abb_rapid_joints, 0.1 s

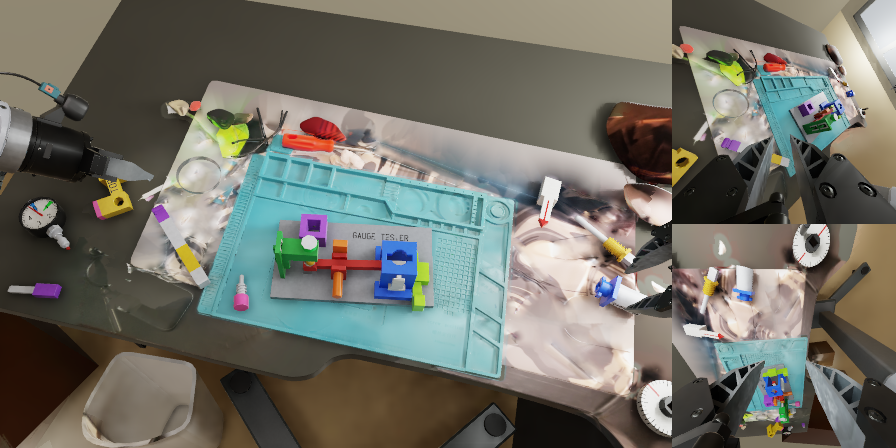R joints 15 -14 -18 -103 -153 -31 -79, 365 -270 208, -3 31 -95, -99 11 7, 48. L joints -10 -18 35 -64 -81 37 -62, 446 373 167, 27 -65 -71, -41 -75 52, 19. Camera 83 40 790, 47 7 -88, 16 -99 0
T_ROB_R: MoveAbsJ [15.4,-14.3,-17.8,-103.0,-153.4,-30.6,-78.6], vmax, fine, tool0;
T_ROB_R: g_MoveTo 48.0;
T_ROB_L: MoveAbsJ [-9.8,-17.8,34.7,-64.2,-80.8,36.6,-61.7], vmax, fine, tool0;
T_ROB_L: g_MoveTo 19.1;

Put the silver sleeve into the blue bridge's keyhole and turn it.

T_ROB_R: MoveAbsJ [13.3,-18.5,-19.7,-100.1,-156.0,-32.9,-76.0], vmax, fine, tool0;
T_ROB_R: g_MoveTo 59.7;
T_ROB_L: g_MoveTo 18.9;
